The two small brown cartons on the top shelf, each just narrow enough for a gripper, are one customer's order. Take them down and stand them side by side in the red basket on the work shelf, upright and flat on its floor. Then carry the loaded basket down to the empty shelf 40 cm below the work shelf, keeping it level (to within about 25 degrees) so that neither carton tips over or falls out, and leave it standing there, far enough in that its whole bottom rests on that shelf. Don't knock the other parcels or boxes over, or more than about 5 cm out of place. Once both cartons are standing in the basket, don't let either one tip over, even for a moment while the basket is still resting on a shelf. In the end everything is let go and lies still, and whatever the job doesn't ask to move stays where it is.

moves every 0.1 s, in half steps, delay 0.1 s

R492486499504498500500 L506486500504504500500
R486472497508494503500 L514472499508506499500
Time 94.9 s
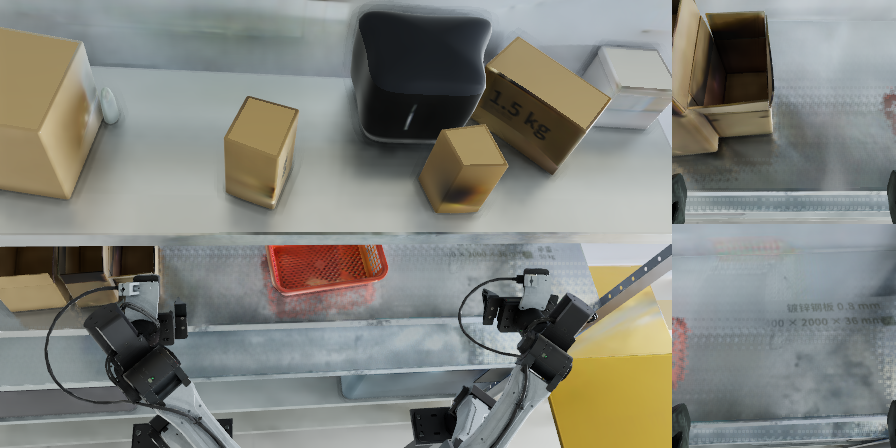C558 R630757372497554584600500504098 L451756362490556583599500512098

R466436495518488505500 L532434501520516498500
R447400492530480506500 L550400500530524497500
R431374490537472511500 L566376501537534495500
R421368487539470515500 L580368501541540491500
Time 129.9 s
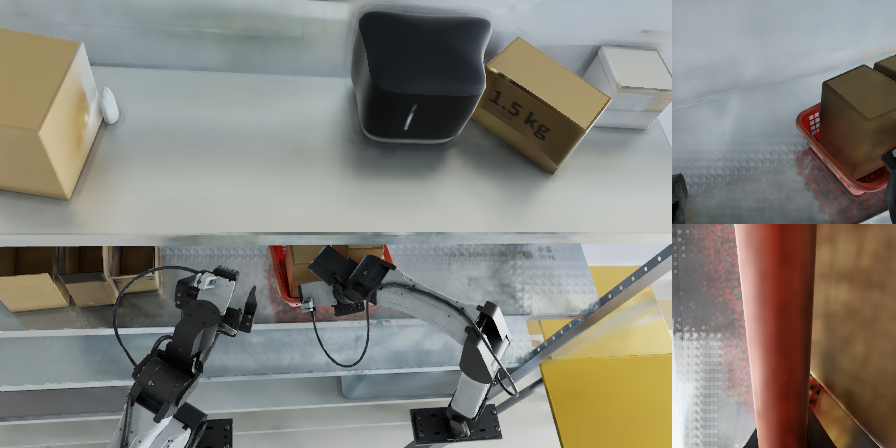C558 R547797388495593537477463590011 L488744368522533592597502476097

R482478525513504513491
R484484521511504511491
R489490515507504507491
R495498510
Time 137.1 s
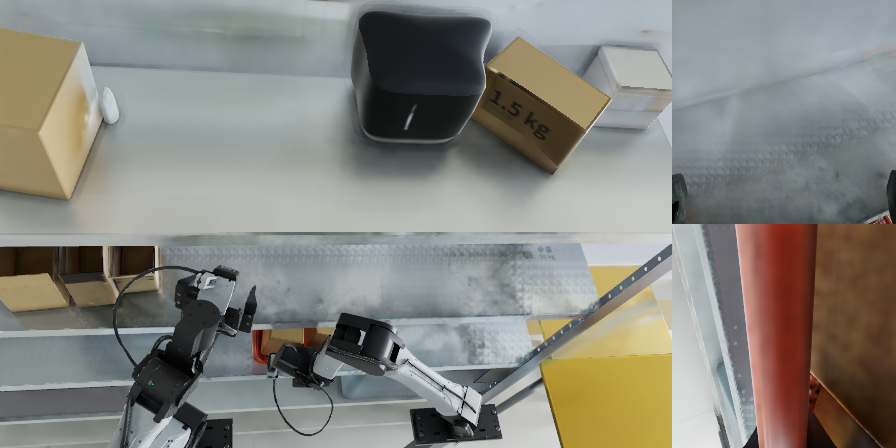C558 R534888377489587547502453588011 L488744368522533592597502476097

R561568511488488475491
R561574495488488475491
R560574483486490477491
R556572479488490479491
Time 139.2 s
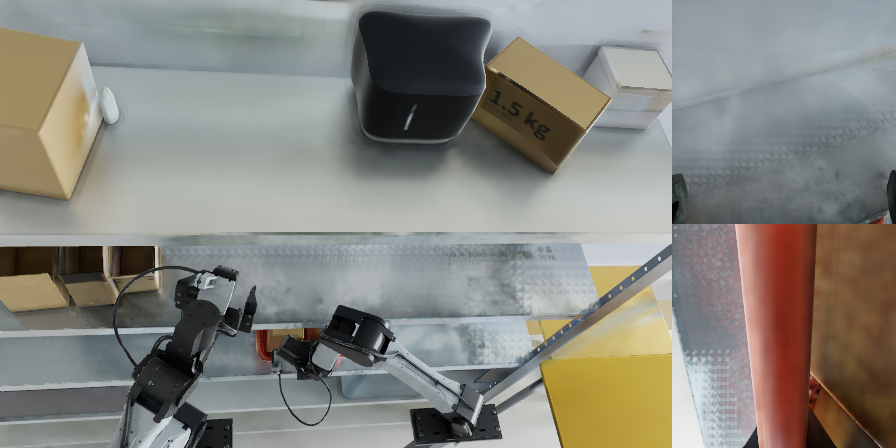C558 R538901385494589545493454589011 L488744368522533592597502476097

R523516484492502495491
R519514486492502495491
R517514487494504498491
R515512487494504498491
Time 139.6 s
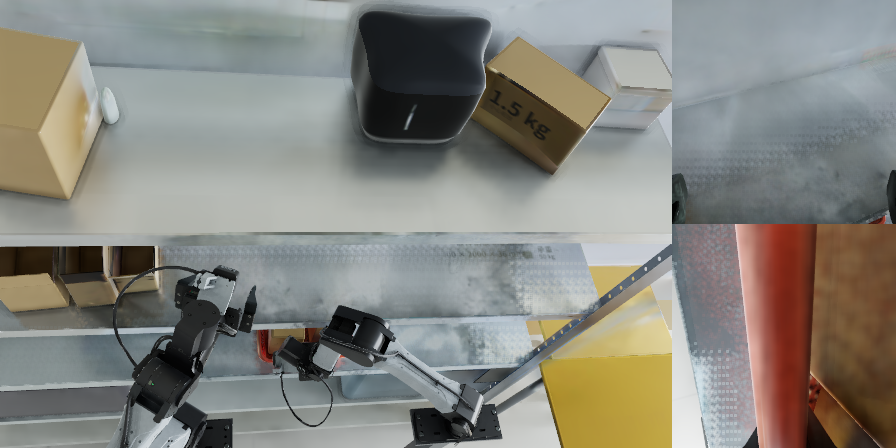C558 R539901384495589545491455589011 L488744368522533592597502476097

R513512489494504498491
R513512489494504498491
R513512489494502498491
R511512489494502498491
R511510489494502498491
R511510489494502498491
R511510491
R511510491
R511510491
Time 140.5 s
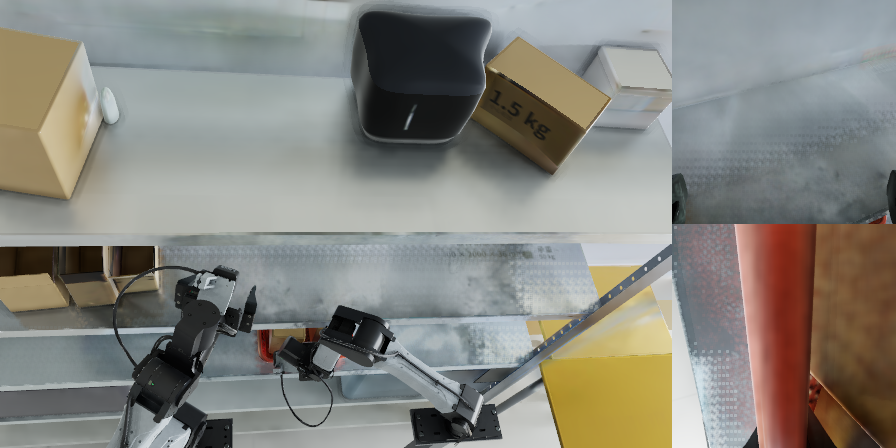C558 R539901384496589545492454589011 L488744368522533592597502476097

R511508491494500498527
R511510491494500498527
R511508491494498496520
R496496498500492496500
R484486503502492498500
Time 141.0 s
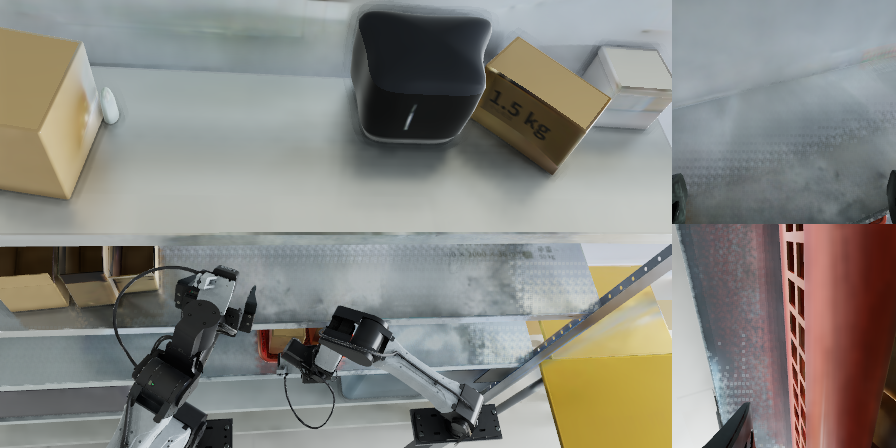C558 R543904382498591542496458590036 L488744368522533592597502476097

R484486505502492500500
R484482505502492500500
R486480505502494500500
R484462499
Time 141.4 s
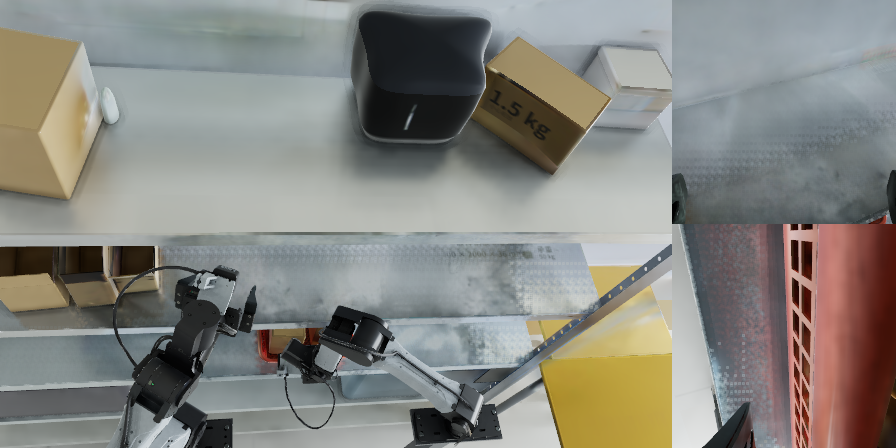C558 R543904382498591542494458591036 L488744368522533592597502476097

R487442493
R485420487
R479408484503498506500
R474406478505500508500
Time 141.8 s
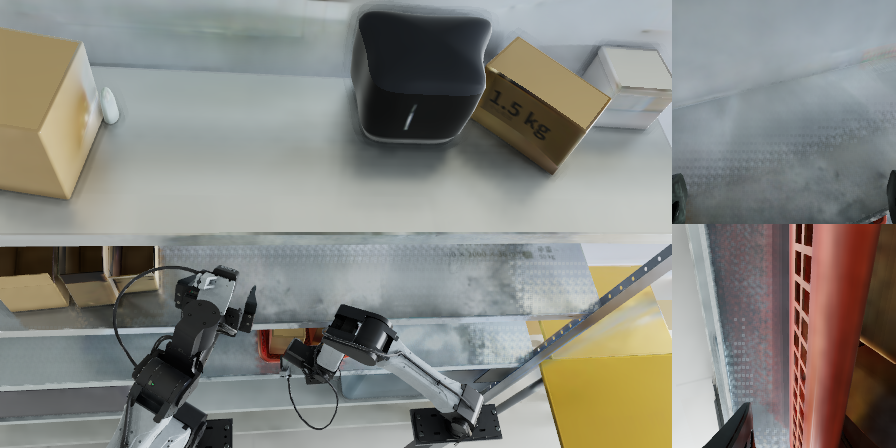C558 R545899380500591541491459591036 L488744368522533592597502476097

R478406470505502508500
R484410451505502506500
R489410435506502504500
R491422441506504504500
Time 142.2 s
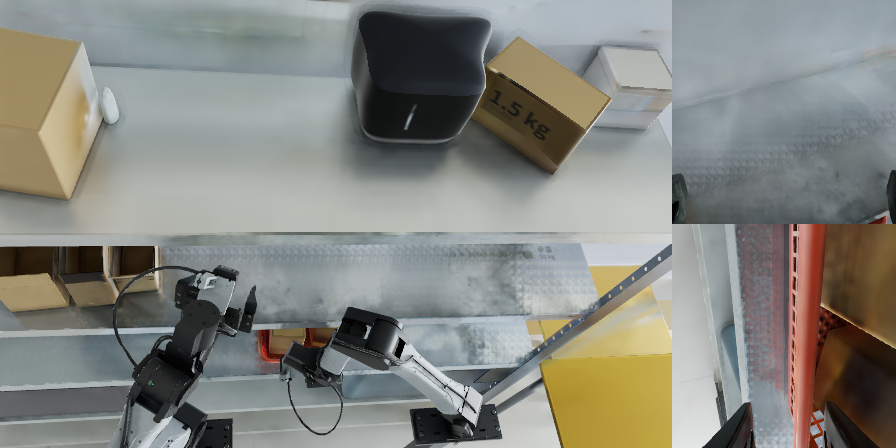C558 R544886373498591540490460591036 L488744368522533592597502476097

R492432453508506505500
R492454481508508505500
R496468500508508505500
R495478508508506505500
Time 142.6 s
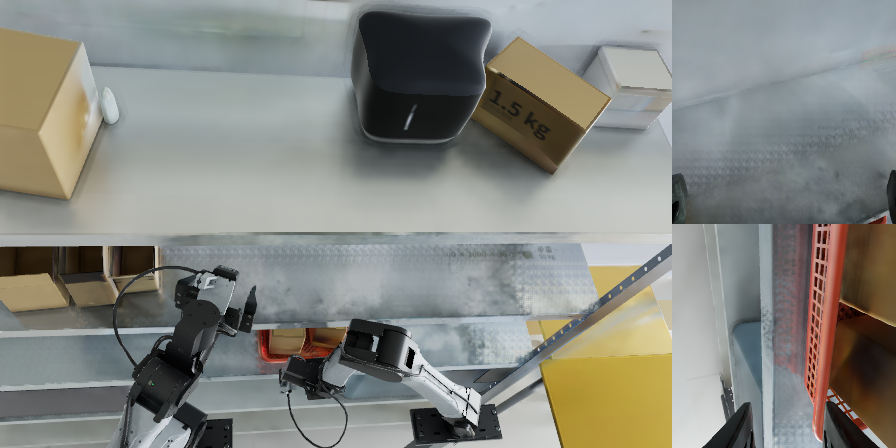C558 R543879365497592540490460591036 L488744368522533592597502476097

R493480509508504505500
R489478511508504505500
R485478513508502505500
R487478511508502505500
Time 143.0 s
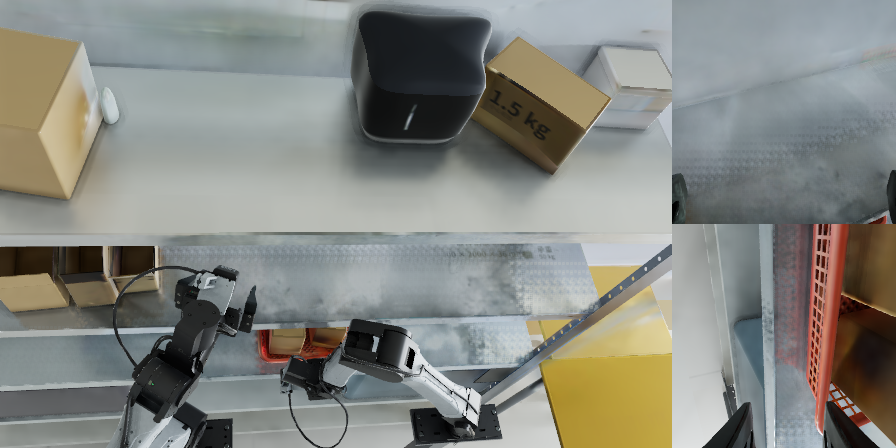C558 R544879365498591541491459591036 L488744368522533592597502476097

R487484509506500504500
R492492503
hold
hold
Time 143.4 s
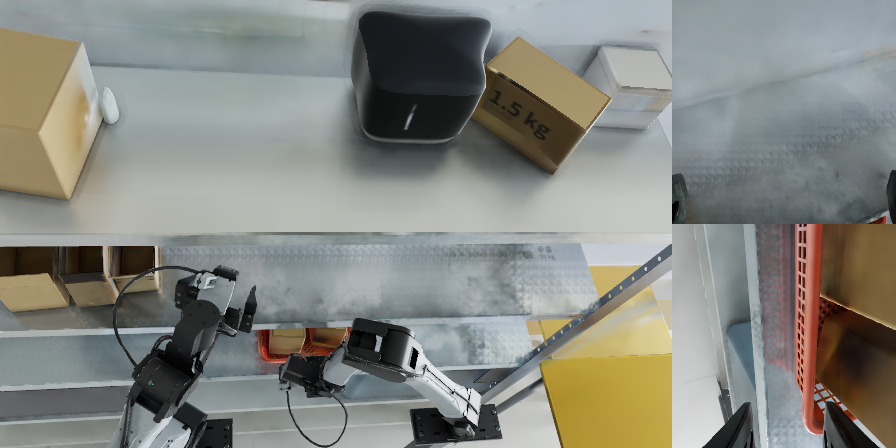C558 R543876366497590543493457590036 L488744368522533592597502476097

hold
hold
hold
hold
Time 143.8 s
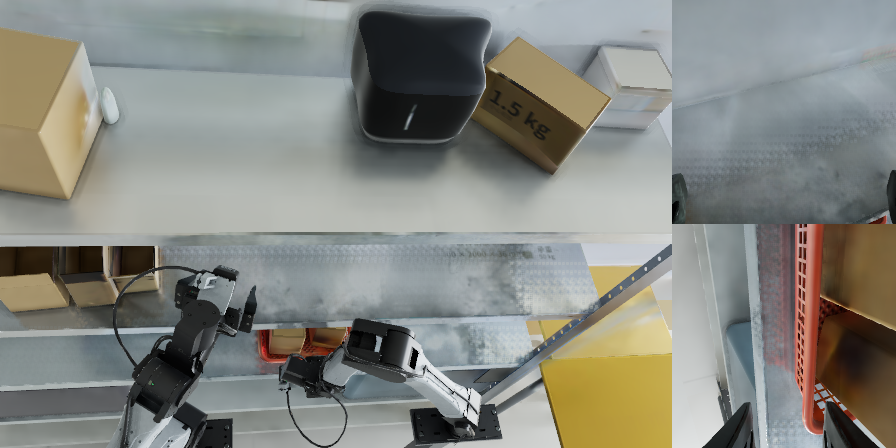C558 R542876366497590543492457590036 L488744368522533592597502476097

hold
hold
hold
hold
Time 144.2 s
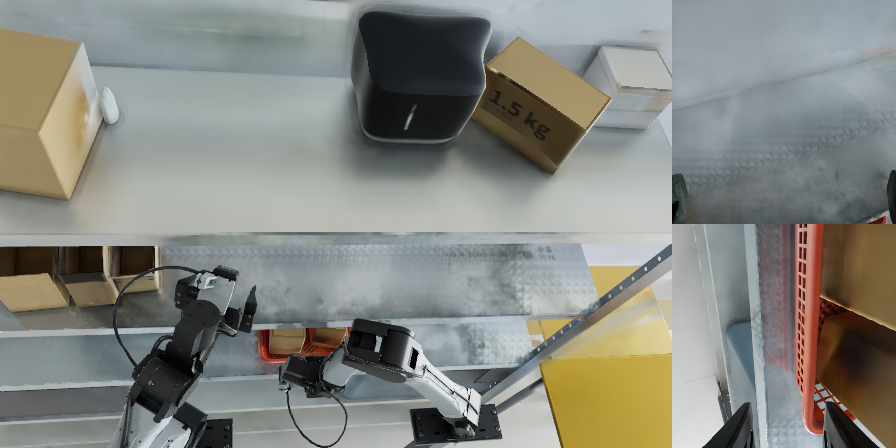C558 R542876366497590543492457590036 L488744368522533592597502476098

hold
hold
hold
hold
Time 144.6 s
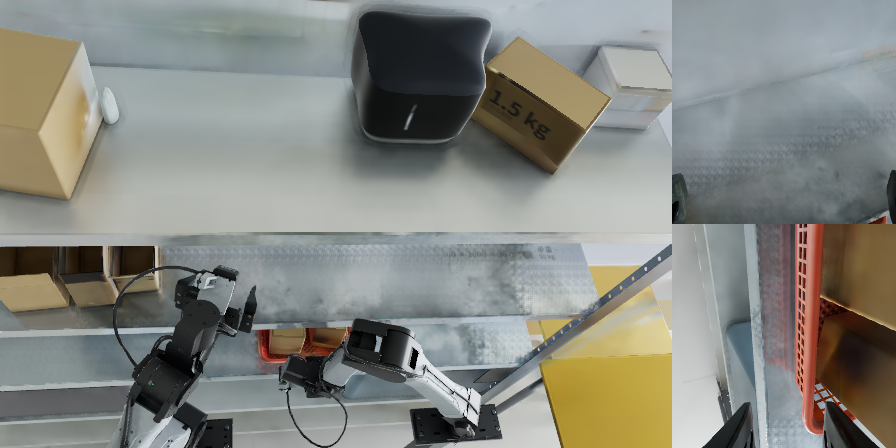C558 R542876366497590543492457590036 L488744368522533592597502476098

done
